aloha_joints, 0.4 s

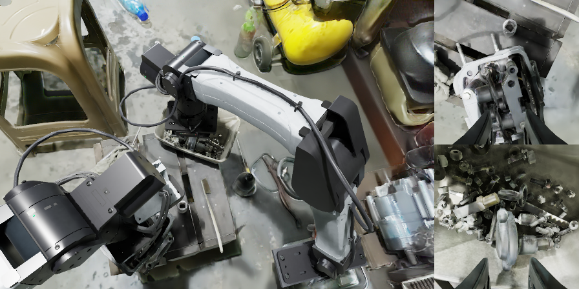R joints 37 122 104 -75 0 53, 318 -72 78, -4 -3 -100, -27 -96 4, 31. L joints -60 80 73 -68 1 3, 141 59 170, 11 -24 -97, -89 -45 1, 26. Camera 57 -2 716, 33 -18 -93, -21 -97 11
[-1.045, 1.403, 1.271, -1.180, 0.024, 0.053, 0.26, 0.644, 2.133, 1.812, -1.305, 0.000, 0.916, 0.32]

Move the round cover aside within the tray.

[-0.976, 1.532, 1.449, -1.224, 0.054, 0.147, 0.27, 0.645, 2.210, 1.817, -1.301, 0.004, 0.917, 0.33]
